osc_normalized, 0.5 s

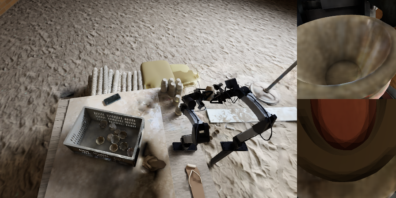R 215 65 365, -19 93 -30, 75 -6 -66, 68. L 257 83 415, 26 -95 18, 78 10 -61, 68. Camera -426 542 1255, 59 -2 -81, -2 -100 2

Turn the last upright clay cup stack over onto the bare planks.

[0.091, 0.007, 0.072, 0.093, -0.527, 0.120, -0.34, -0.030, 0.001, 0.121, 0.088, -0.525, 0.121, -0.35]
